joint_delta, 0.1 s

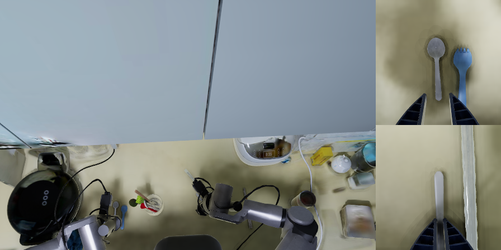R joints -47 -51 63 -113 134 -72 128, 332 -122 13, 21 14 -97, 55 -84 0, 7. L joints -25 85 -53 -136 38 62 22, 287 281 60, 34 -2 -94, -5 -100 0, 26. Camera 70 -25 1315, 46 -3 -89, -6 -100 0

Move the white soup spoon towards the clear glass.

R466467466436444446520493 L500500500500500500500499
